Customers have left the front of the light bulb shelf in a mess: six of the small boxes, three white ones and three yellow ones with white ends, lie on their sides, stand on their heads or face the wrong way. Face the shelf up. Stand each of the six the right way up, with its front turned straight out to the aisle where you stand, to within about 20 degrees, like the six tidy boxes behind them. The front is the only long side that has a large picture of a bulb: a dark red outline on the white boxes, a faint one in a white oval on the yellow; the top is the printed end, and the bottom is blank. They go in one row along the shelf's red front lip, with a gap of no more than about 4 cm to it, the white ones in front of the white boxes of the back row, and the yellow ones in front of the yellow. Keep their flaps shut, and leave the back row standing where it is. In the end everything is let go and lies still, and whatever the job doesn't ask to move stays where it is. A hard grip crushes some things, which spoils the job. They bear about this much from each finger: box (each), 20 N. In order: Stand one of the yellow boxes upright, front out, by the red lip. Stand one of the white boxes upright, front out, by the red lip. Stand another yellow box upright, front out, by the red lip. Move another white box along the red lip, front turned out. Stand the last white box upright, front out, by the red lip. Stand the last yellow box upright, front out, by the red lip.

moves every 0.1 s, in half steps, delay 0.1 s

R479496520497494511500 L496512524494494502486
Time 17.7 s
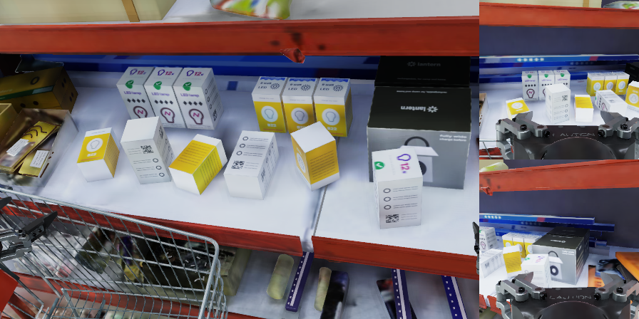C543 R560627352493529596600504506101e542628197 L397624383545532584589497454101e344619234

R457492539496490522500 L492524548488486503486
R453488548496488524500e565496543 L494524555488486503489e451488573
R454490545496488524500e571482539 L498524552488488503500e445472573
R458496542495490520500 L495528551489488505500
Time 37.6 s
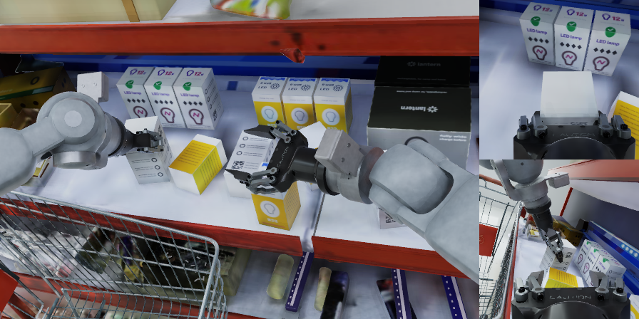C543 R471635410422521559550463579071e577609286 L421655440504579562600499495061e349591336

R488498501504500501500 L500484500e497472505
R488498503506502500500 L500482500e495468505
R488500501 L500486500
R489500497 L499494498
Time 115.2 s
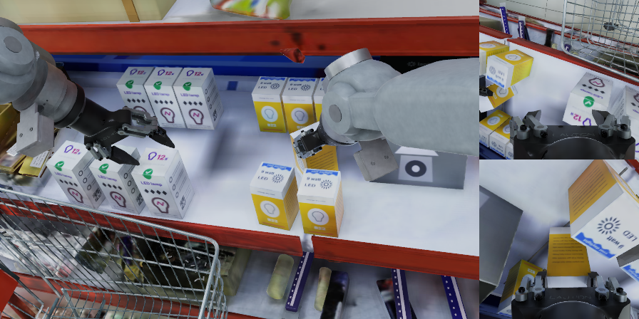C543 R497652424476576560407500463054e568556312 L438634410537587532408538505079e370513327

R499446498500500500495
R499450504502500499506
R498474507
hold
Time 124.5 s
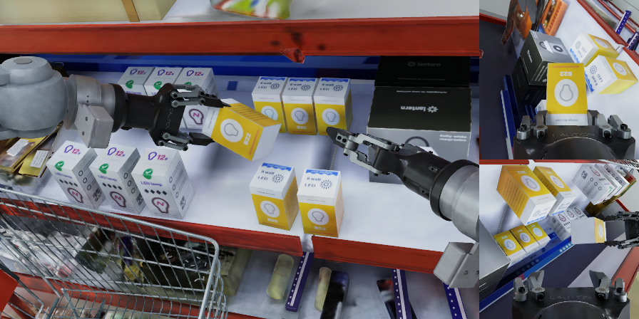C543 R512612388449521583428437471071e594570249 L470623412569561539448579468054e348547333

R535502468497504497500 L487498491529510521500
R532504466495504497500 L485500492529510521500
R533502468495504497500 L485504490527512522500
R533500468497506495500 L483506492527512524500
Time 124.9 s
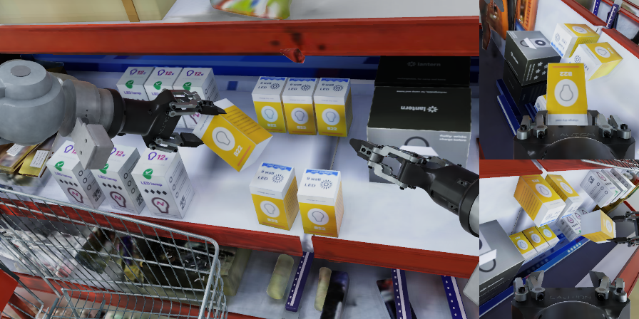C543 R520614381452525584426438476071e593569239 L466623411563562547434574489054e346545331

R533500468497506495500 L485506492529510523500
R531500469495504497500 L487510489527510524500
R533500470497504497500 L489512489527510524500e497500497
R533498470497506497500 L487510491527510524500e498502499
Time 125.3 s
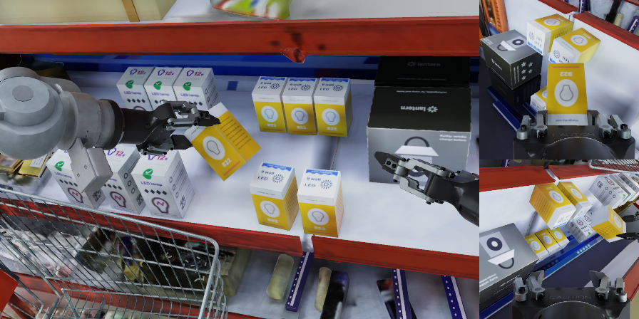C543 R526615376456529585423439480071e591569230 L463625411556562555423563506054e346543330

R533500468497506497500 L487512489527508522500
R533498468497504495500e485484459 L486516493527508524500
R533500468495504495500e485480460 L489522490526508526500
R533506468495504497500 L493528489528508526500
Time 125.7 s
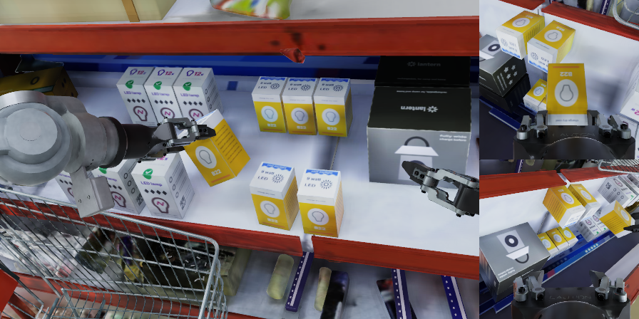C543 R534615369460533586420442485071e587567219 L460628410547559566413543524054e349542332

R533506468495506497500 L498534486528508526500
R535504468495506495500 L504548482523506525500
R533502468497504495500 L510552483523506525500e552510546
R533502468497504497500 L510554483521506523500e554522548
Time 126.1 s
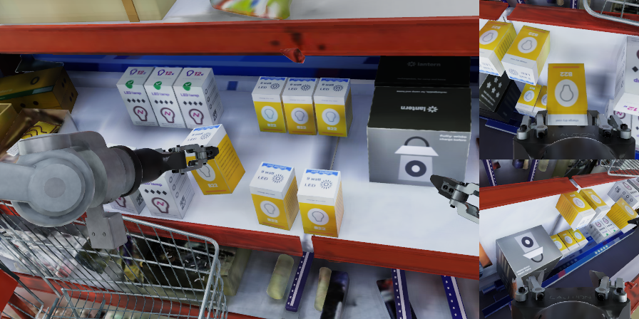C543 R542617363465536586418444490071e584565212 L460635408540552575408521534054e357541338

R533504468495506497500 L510554485518504522500
R520502480 L508532492512502513500
R516502483498502499500 L506528492509502510500e516532523
R518502481497502497500 L504528499511502510500e510544520
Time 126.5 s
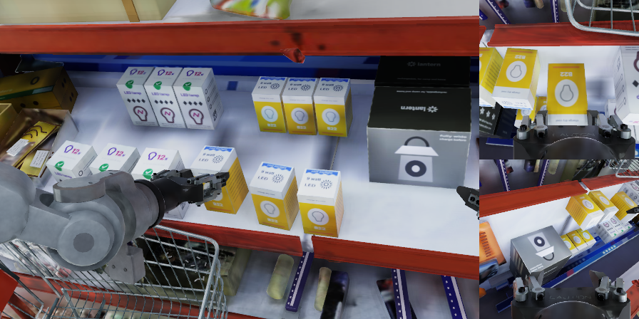C543 R547617359467539586417445494071e580564206 L461643406536548580408506538054e366544346

R522502482e487482483 L505534495508500508500
R511500489e494484493 L504514501505500505500
R512502491498502499500 L504514499e488532503
R514502490 L501516502e479542499
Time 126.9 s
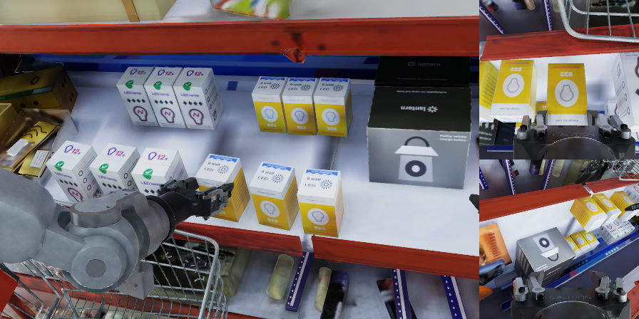C543 R550618356469540586416446495071e579562204 L462648405534547581408501538054e369550349

R512502491498502499500 L497516503
R512502491 L499510504
R512500491499504498500 L501512502
R514502490 L501514502502500501500e487538499
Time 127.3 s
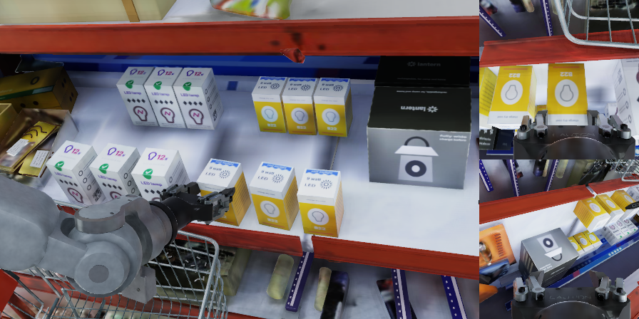C543 R552618354470541586416446497071e578561202 L462651405534547581408501538054e366555349

R506502492 L501512502e481542497
R503502495 L497506503
hold
hold
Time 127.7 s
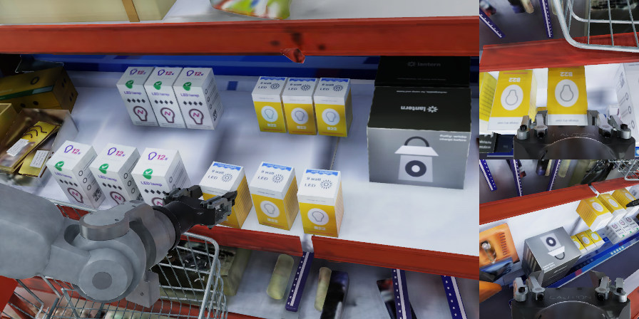C543 R553618353471541586415447497071e577561201 L463652405534546582408500538054e364560349

hold
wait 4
L498502499500500500518
L498500499500500500518
L487476466500500500515
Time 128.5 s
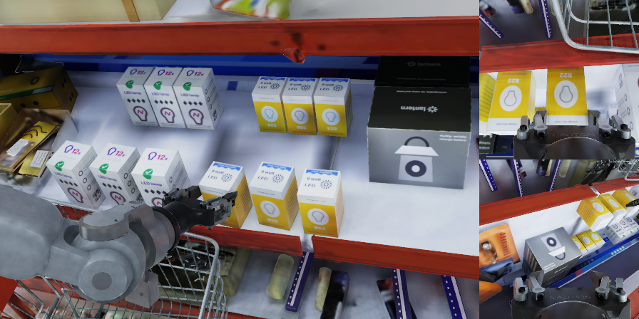C543 R553618353471542586415447498071e576561201 L462653405534547582408500538068e362560347

L476452432500500500505e446496467
L480432416e434492456
L487420421
L494404431
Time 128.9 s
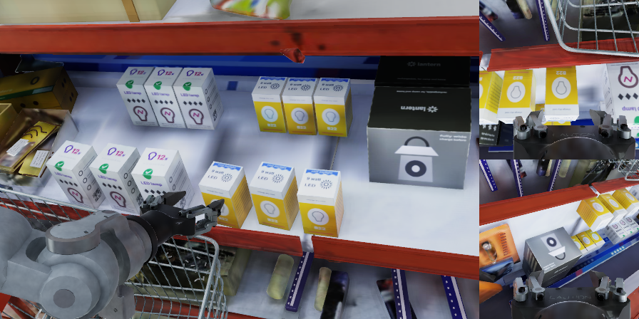C543 R553618353471542586415447498071e576561201 L456643394532547582407499537072e355559342

L495404435
L502438460
L508478483e487504489
L503498497e493510498
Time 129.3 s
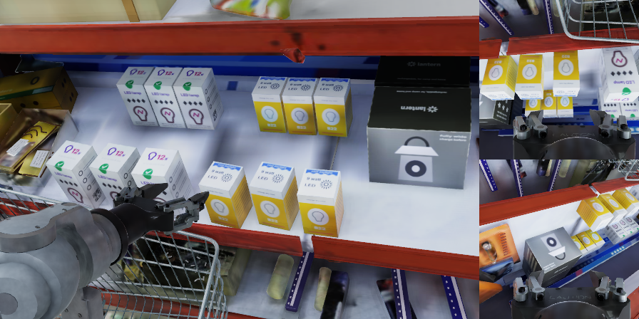C543 R553618353471542586415447498071e576561201 L455629385533547582407499538072e348553336

hold
hold
hold
hold
